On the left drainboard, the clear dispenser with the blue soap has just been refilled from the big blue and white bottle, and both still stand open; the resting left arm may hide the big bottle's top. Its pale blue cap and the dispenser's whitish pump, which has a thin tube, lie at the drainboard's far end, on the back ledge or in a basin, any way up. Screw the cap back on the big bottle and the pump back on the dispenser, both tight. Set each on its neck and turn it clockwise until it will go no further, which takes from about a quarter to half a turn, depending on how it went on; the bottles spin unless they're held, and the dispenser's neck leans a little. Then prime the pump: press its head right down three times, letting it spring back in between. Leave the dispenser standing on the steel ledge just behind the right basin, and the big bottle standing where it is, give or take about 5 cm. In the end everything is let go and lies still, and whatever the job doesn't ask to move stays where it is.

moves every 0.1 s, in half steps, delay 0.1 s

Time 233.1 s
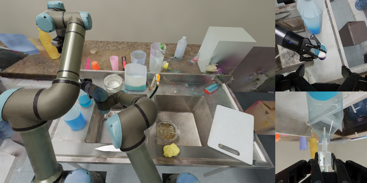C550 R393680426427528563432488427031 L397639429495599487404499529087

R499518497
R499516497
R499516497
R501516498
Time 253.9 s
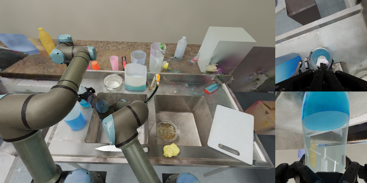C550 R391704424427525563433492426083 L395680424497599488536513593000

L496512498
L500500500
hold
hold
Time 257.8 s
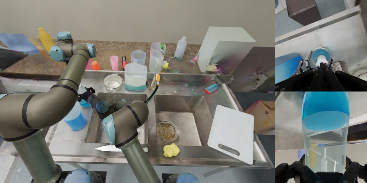C550 R391703424427525563433492426083 L395677425496599488536513593000

L499514497
L499514497
L499512497
L499510497
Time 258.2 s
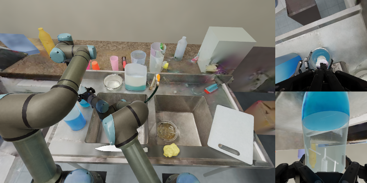C550 R391704424427525563433492426083 L395679424496599488536513593000

L499510497
L499510497
L499508497
L500500500
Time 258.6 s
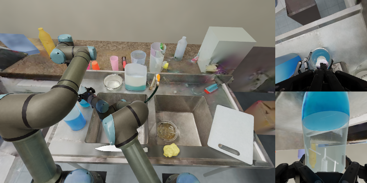C550 R391704424427525563433492426083 L395680424496599488536512593000

hold
hold
hold
hold
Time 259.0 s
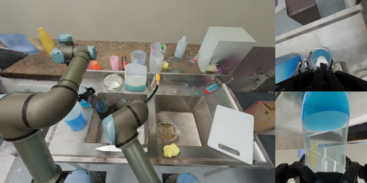C550 R391704424427525563433492426083 L395679424496599488536513593000

L494460495500500500540
L489416490500500500540
L485380486500500500540
L485376486502500501540
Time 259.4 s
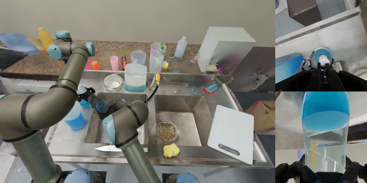C550 R391704424427525563433492426083 L394668423497599487536513593026

L485378486502500501540
L485378486502500501540
L489422490500500500536
L495468496500500500523
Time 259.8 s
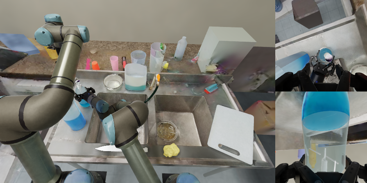C550 R391703424427525563433492426083 L391647421496599488536513593082

L498502499500500500510
hold
hold
hold
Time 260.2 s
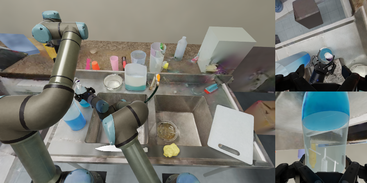C550 R391703424427525563433492426083 L391647421496599488536512593087

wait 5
R516460503500502500490
R534418508500504500490
R571398515502510501490
R594410522501514503490
R610426525502518501490
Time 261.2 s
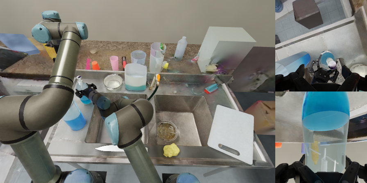C550 R403689426431525568429492431083 L391647421496599488536512593087

R610422525502518501490
R609422522502516501490
R611422523500516500490
R611424523500516500490
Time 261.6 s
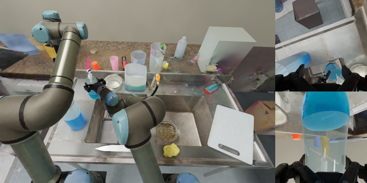C550 R423676431439525575422492438083 L391647421496599488536512593087

R611424523500516500490
R611426523502516501490
R609424522502516501490
R609426522502516501490
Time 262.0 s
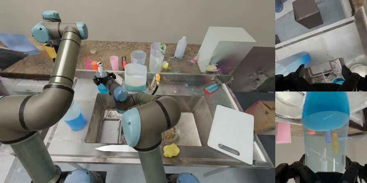C550 R443663435446525581416492447083 L391647421496599488536512593087

R611424523500518500490
R611426523500518500490
R609424522502516501490
R611426523502516501490
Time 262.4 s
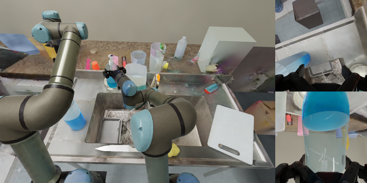C550 R463650439455525586411492456083 L391647421496599488536512593087

R609426522502516501490
R609426522500516500490
R612424521500516500490
R610424521500516500490
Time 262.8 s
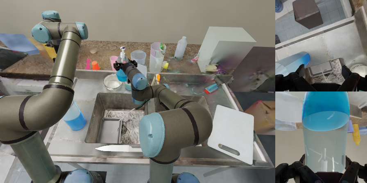C550 R483638443464526590407492465083 L391647421496599488536512593087

R610424521502516501490
R609424522502516501490
R611424523502516501490
R609422522502516501490
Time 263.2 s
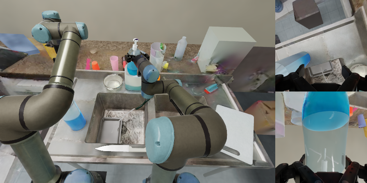C550 R503625447474526593404491475083 L391647421496599488536512593087

R609424522502516501490
R610422521502516501490
R610424521503516499490
R610422521503516499490
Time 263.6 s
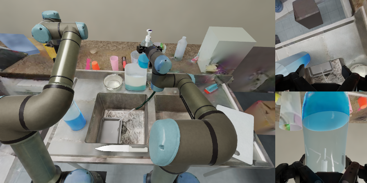C550 R521614451482525595402491484083 L391647421496599488536512593087

R609422522501516498490
R569448514500512500490
R530474503
R499496497
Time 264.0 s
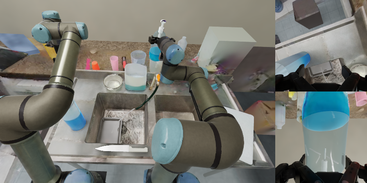C550 R534605454490526596401492491083 L391647421496599488536512593087

R501494498
R500494500
R501494498
R501494498
R500496500
hold
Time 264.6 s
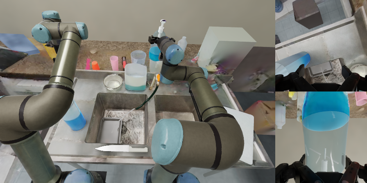C550 R534604453490525596401492491083 L391647421496599488536512593087

hold
R509514509
R536548531500504500490
R576596559500508500490
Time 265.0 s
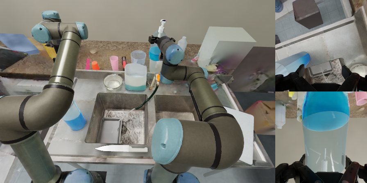C550 R538609457491524597401492493083 L391647421496599488536512593087

R617650579500514500490
R648690584500518500490
R671724575498522499490
R683742554498522499490
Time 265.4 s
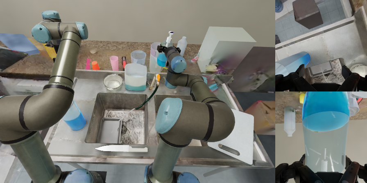C550 R561637470500524597400492502083 L391647421496599488536512593087

R620662528498514499490
R618660509500514500490
R621670494500516500490
R657722479497522501490
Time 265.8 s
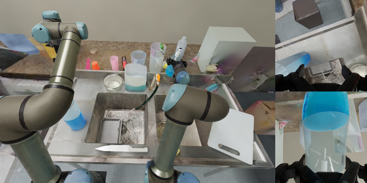C550 R589675472513524596401492515083 L391647421496599488536512593087

R626688466497518501490
R596646462500514500490
R558594473500508500490
R524544487
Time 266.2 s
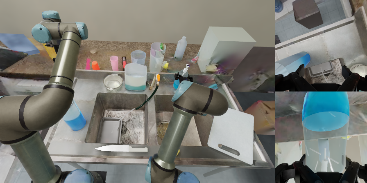C550 R605699467520524595403492523083 L391647421496599488536512593087

R504512497
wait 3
R500504500
R500506500
R500506500
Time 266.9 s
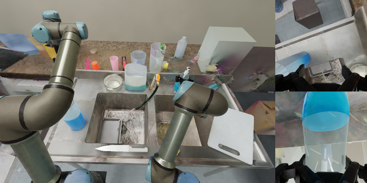C550 R606700467520525595403492523083 L391647421496599488536512593087

R500506500
R500504500
R500504500
R500502500
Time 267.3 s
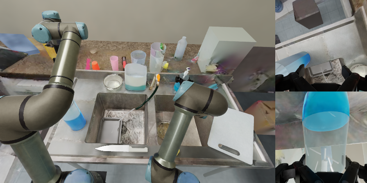C550 R606702467520525595403492523083 L391647421496599488536512593087

R500504500
R502504501
R502504501
R502502501
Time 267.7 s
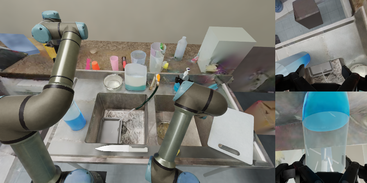C550 R606703467520525595403492523083 L391647421496599488536512593087

R500502500
R500504500
R502506501
R500500500
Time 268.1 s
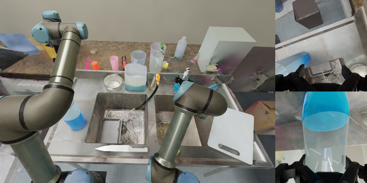C550 R606703467520525595403492523083 L391647421496599488536512593087

hold
hold
hold
hold
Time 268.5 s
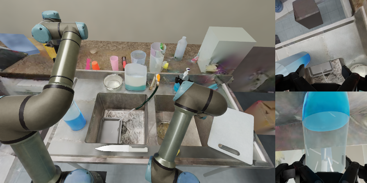C550 R606703467520525595403492523083 L391647421496599488536512593087

R500500500500500500514
hold
hold
hold
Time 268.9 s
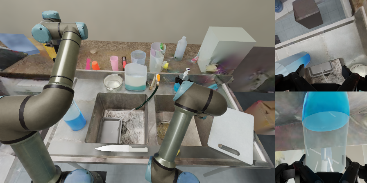C550 R606703467520525595403492523087 L391647421496599488536512593087

hold
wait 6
R493480470
R488460438
R484440414
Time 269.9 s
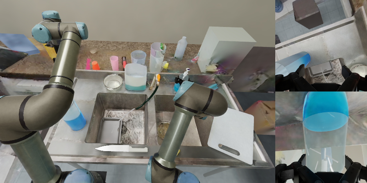C550 R604699460520525595403492523087 L391647421496599488536512593087

R484438414
R481438415
R483440416
R491460446
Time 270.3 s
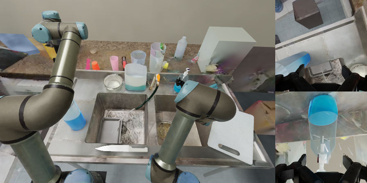C550 R601690446520525595403492523087 L391647421496599488536512593087

R496482476
hold
hold
hold
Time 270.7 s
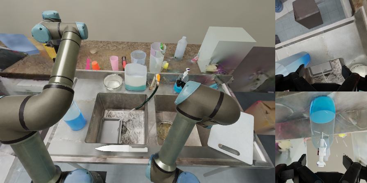C550 R601687443520525595403492523087 L391647421496599488536512593087

hold
hold
hold
hold
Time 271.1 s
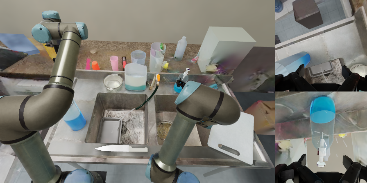C550 R601688443520525595403492523087 L391647421496599488536512593087

hold
hold
hold
hold
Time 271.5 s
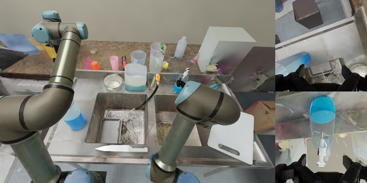C550 R601688443520525595403492523087 L391647421496599488536512593087

hold
hold
hold
hold
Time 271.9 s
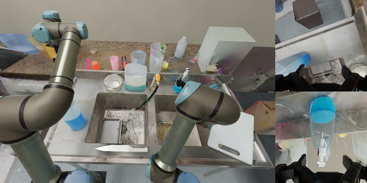C550 R601688443520525595403492523087 L391647421496599488536512593087

done
